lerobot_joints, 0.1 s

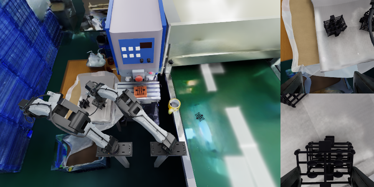R joints 53 154 129 -50 -1 -8, 337 299 130, 14 23 -96, 88 -48 1, 62. L joints 68 109 85 -59 32 76, 222 480 284, 53 -10 -84, -17 -99 1, 61. Camera -180 -4 1106, 52 1 -85, -1 -100 -1
{"right_j1.pos": 53.1, "right_j2.pos": 153.6, "right_j3.pos": 128.9, "right_j4.pos": -49.7, "right_j5.pos": -1.4, "right_j6.pos": -7.9, "right_grip.pos": 63, "left_j1.pos": 68.5, "left_j2.pos": 108.7, "left_j3.pos": 84.9, "left_j4.pos": -59.0, "left_j5.pos": 32.1, "left_j6.pos": 76.0, "left_grip.pos": 62}

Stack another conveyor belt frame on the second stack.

{"right_j1.pos": 53.3, "right_j2.pos": 154.2, "right_j3.pos": 128.4, "right_j4.pos": -48.8, "right_j5.pos": 0.5, "right_j6.pos": -7.8, "right_grip.pos": 52, "left_j1.pos": 68.5, "left_j2.pos": 108.7, "left_j3.pos": 84.9, "left_j4.pos": -59.0, "left_j5.pos": 32.1, "left_j6.pos": 76.0, "left_grip.pos": 62}
